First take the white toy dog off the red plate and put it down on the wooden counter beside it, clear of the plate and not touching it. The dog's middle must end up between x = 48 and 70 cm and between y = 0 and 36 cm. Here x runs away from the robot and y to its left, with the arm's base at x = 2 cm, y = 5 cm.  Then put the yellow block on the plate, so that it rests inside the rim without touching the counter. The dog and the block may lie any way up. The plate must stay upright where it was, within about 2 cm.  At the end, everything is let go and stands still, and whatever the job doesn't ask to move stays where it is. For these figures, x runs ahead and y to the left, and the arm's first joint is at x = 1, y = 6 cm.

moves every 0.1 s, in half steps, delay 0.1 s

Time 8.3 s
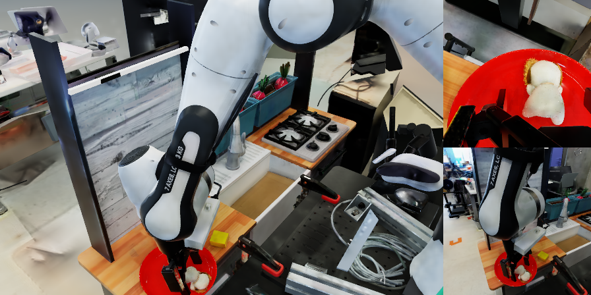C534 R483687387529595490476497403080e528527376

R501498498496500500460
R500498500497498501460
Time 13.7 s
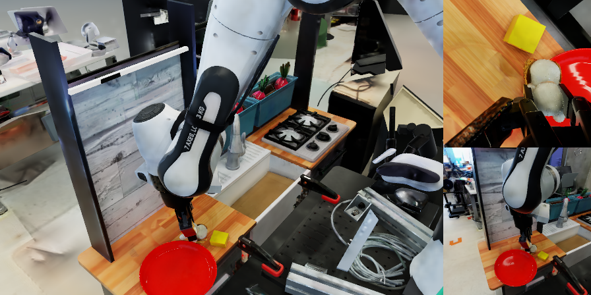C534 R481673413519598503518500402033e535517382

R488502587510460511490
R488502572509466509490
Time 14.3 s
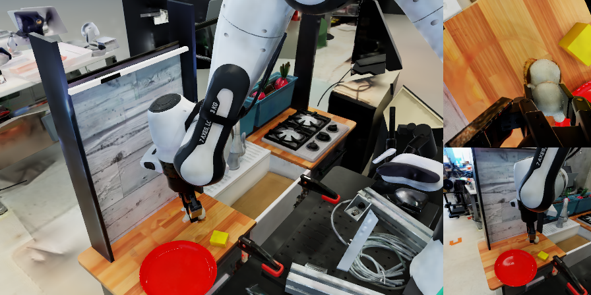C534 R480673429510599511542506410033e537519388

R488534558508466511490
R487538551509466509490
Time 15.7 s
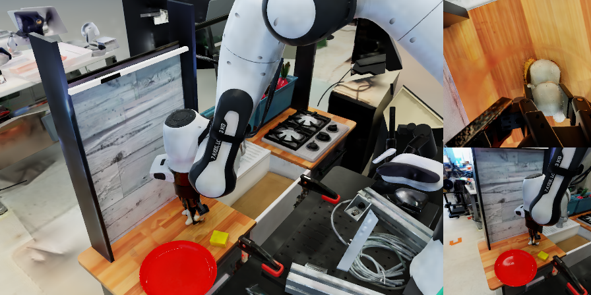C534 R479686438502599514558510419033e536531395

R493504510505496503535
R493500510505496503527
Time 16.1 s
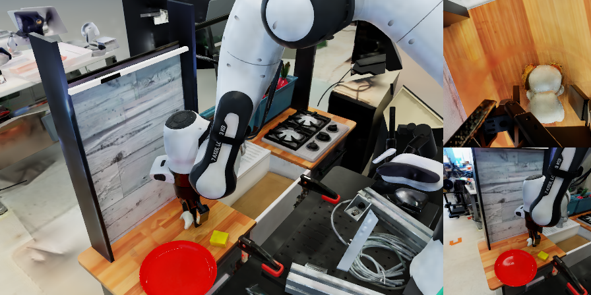C534 R479687439502599515558511419062e535532395

R496500503
hold
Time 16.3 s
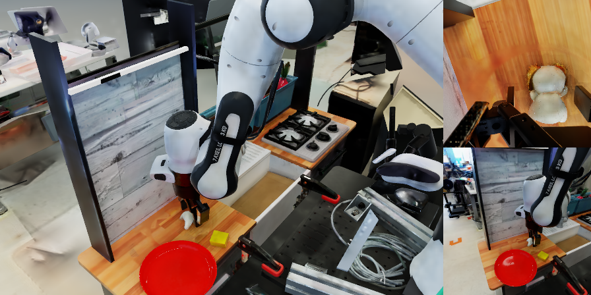C534 R478687439501599516559513421068e535532395

hold
hold
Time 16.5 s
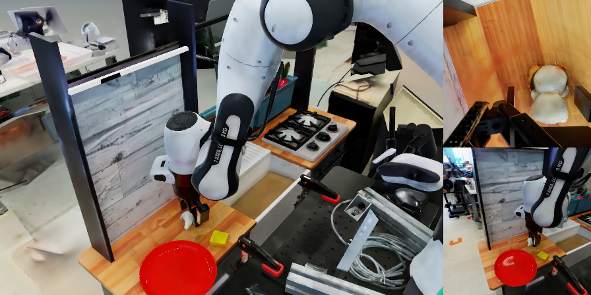C534 R478687439500599517560513421068e535532394

hold
hold
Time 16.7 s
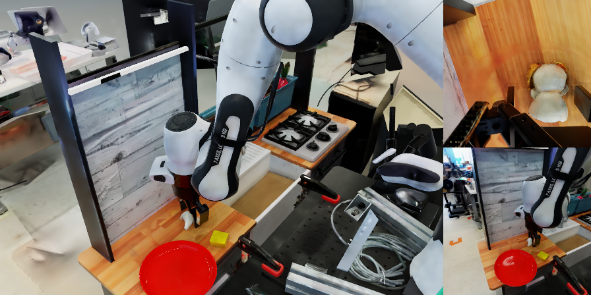C534 R478687439500599517560514421068e535532394

hold
hold
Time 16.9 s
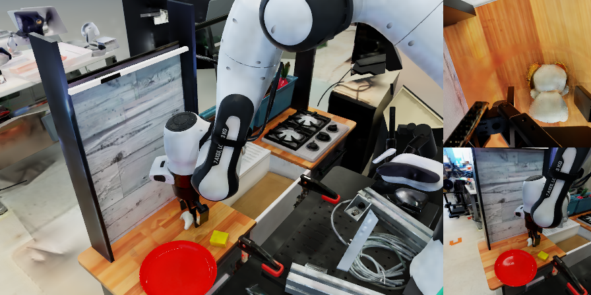C534 R478687439500599517559514421068e535532394

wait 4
R501470498
R501438498
R509412491496488498500
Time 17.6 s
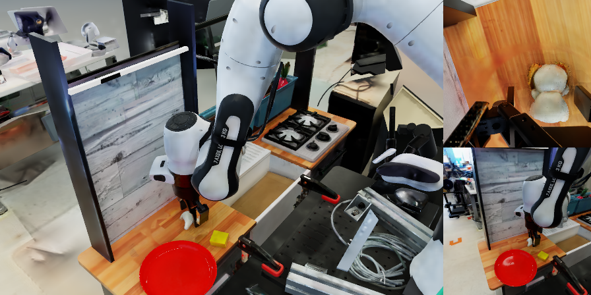C534 R478687440500598517559514421068e535531394

R521394479493476497500
R545412457487464494500
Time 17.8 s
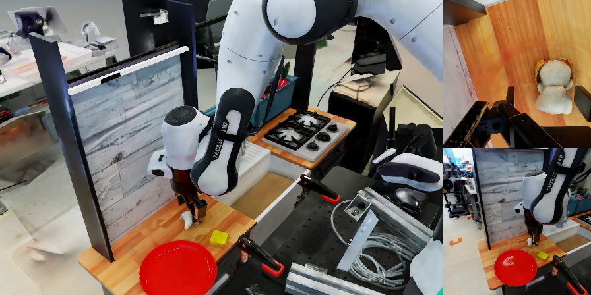C534 R476682440498598518561515422068e536528394

R565434442485454491500
R579462431483450490500
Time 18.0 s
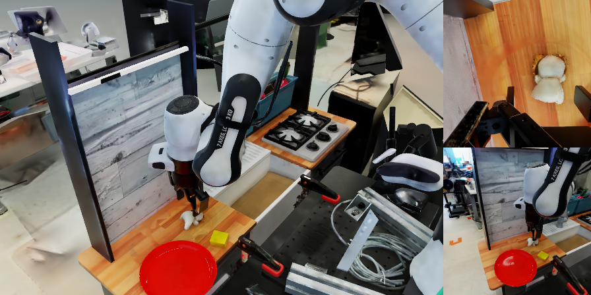C534 R478676438497599516567514427068e539523394

R582480426483446490500
R574488429484448492500
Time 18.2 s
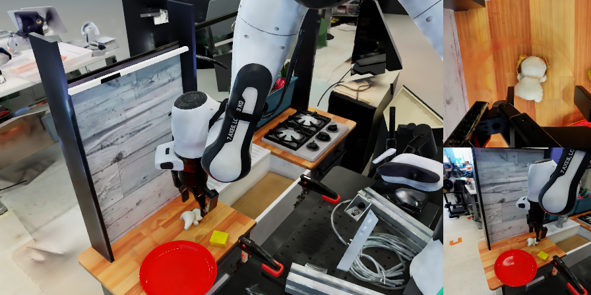C534 R483675434498599512576510435068e543519396

R560488438485452495500
R549488448488460497500
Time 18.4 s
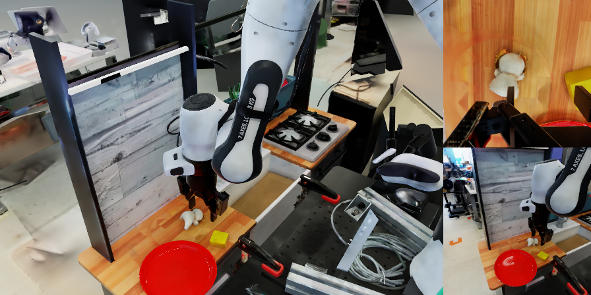C534 R488675429499600508583505445068e545517398

R531484466492472498500
R524482472492476498500
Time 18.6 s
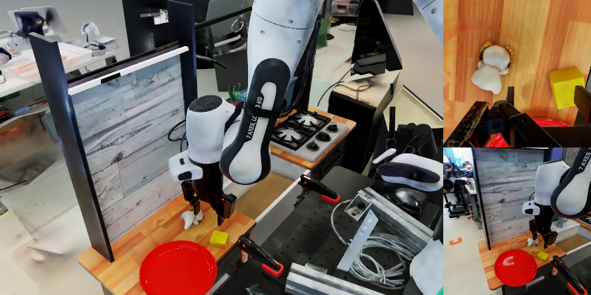C534 R491676426500600506588503452068e547516399

R521482474494478499500
R520484476494478499500
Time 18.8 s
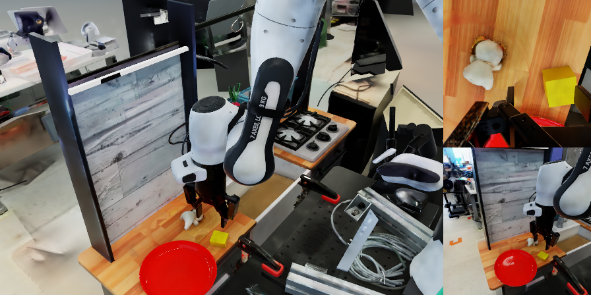C534 R493676424500600504590502457068e548516399

R521484479494480499500
R518484480494482499500
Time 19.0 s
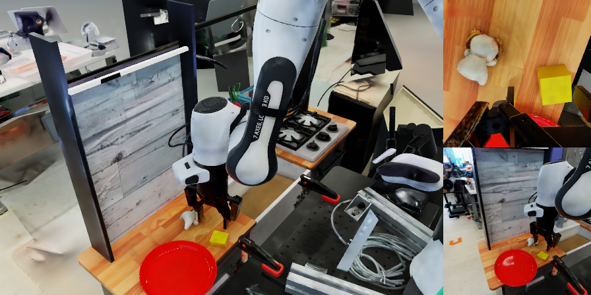C534 R494676422500600503592501460068e549515400

R517484482496482500500
R518484484496482500500
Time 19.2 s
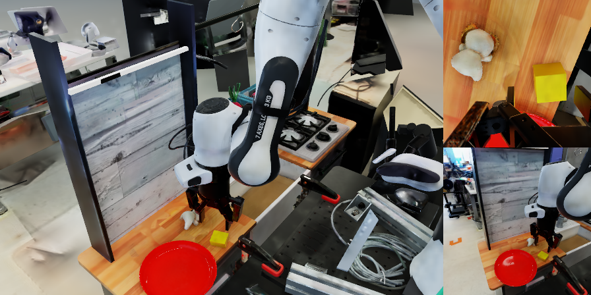C534 R495676421500600502593500464068e549515400

R516484485496486500500
R510482489496490500500
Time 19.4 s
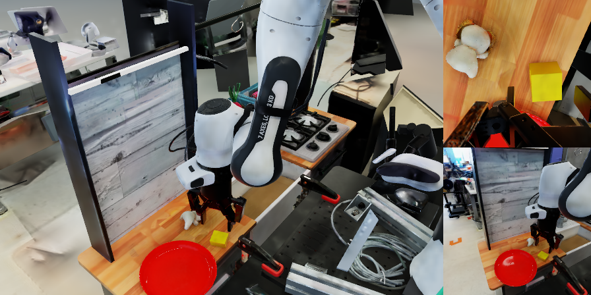C534 R496677420501600501594500467068e550515401

R505482494497492501500
R504482497497494501500
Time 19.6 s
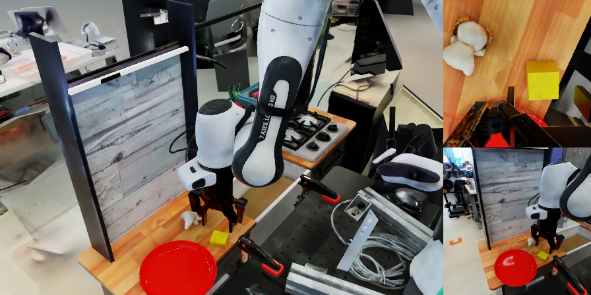C534 R497677419501600501595500468068e550515401

R504482497499494502500
R504482497497494501500
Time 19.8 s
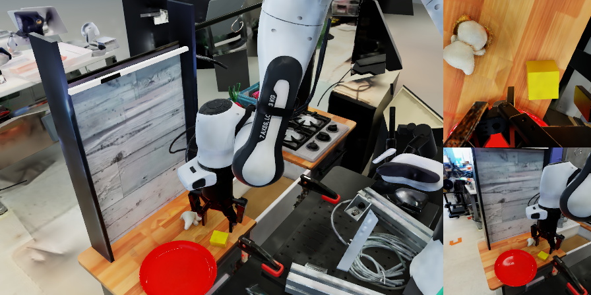C534 R497677419501600501595500468068e550515401

R505484498
R504488500
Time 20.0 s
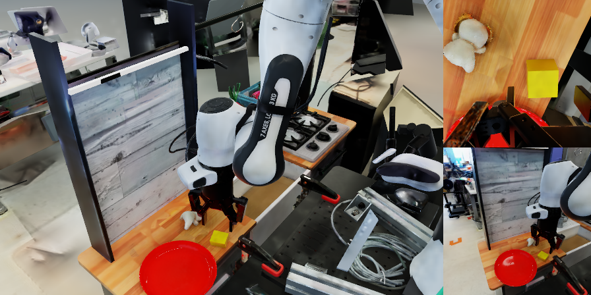C534 R497676419500600500595500470068e551514401

R504494500
hold
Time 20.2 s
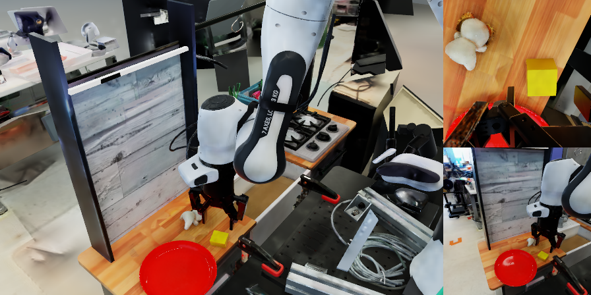C534 R497674419499600500596500471068e552513402

hold
hold
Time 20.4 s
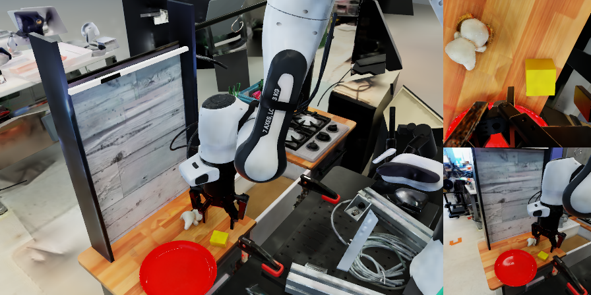C534 R497674419499600500596501471068e553513402

hold
hold
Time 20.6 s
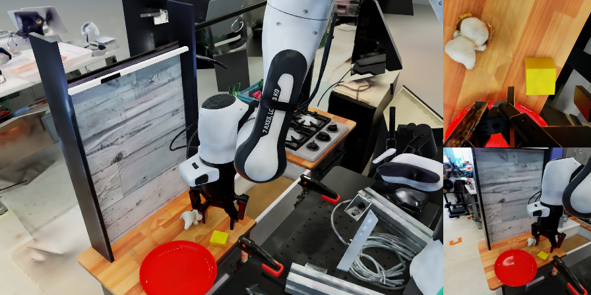C534 R497674419499600500596500471068e552513402

hold
hold
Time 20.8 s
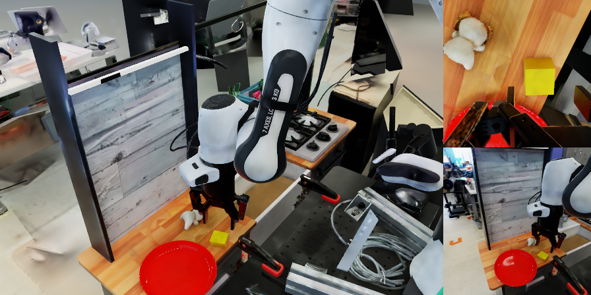C534 R498674419500600499596500471068e552513402

hold
R496502503
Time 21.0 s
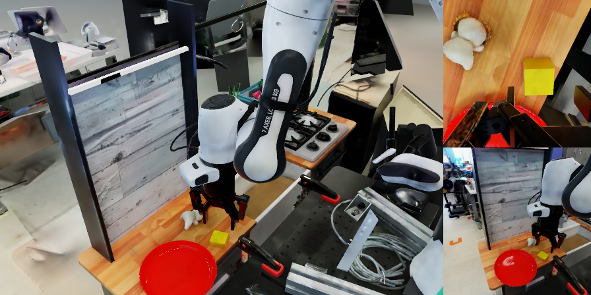C534 R498674419500600499596500470068e552513402

R496528503
R497554501
R497572501
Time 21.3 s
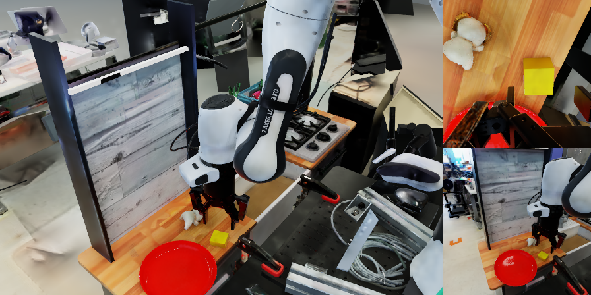C534 R498675419500600499596499470068e552513402

R496586503502498501500
R491580505
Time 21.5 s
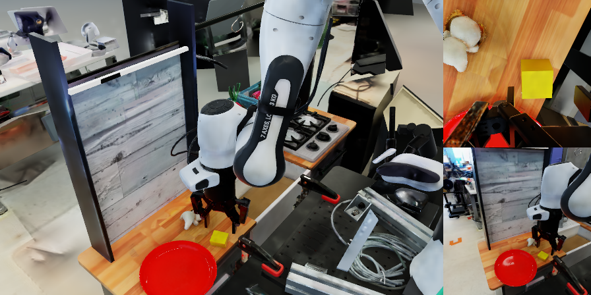C534 R499678418502600499596498471068e550516402

R488570507502500505500
R488550507504500506500
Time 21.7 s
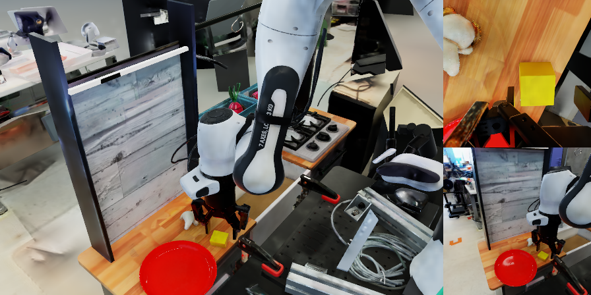C534 R499683418503600499596497472068e548520402

R489534510504502506500
R489522508504502506500
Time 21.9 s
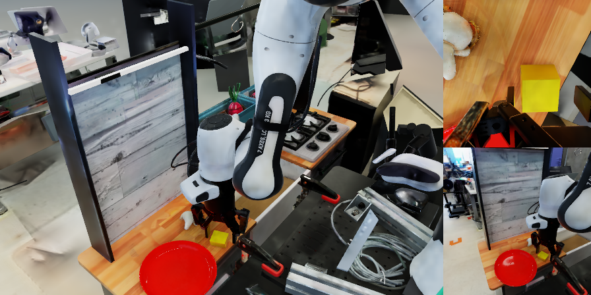C534 R499686418503600499596497472068e547522403

R489516508504502506500
R490514506502502505460
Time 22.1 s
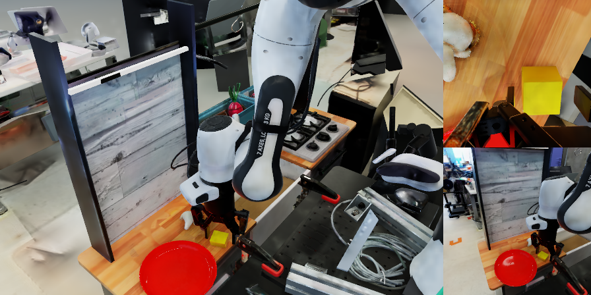C534 R499687418503600499596497472068e546523403

R493514506502502505460
R494514504502502505460
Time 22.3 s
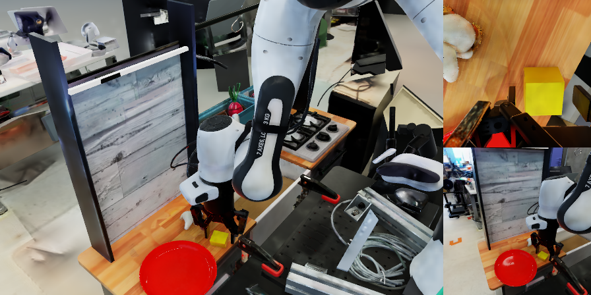C534 R498687418502600499596498472061e546523403

R497512501501500503460
R497506501501500503460
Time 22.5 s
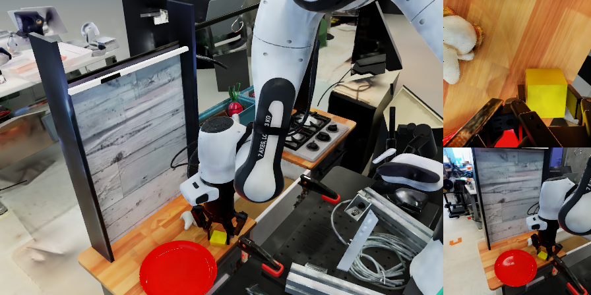C534 R498688419501600500596499471044e546524403

R498504499500500500460
R498504499500500500460
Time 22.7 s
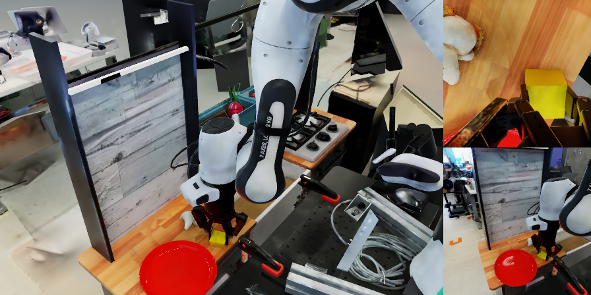C534 R498688419500600500596500471041e546524403

R500504500500500500460
hold
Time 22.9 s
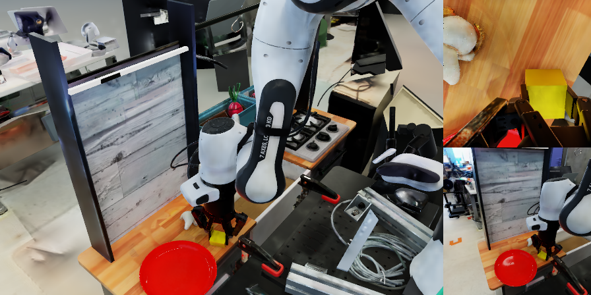C534 R498688419500600500596500471041e545524403

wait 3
R500484500
R500464500
R500432500
R501400498
R506406496
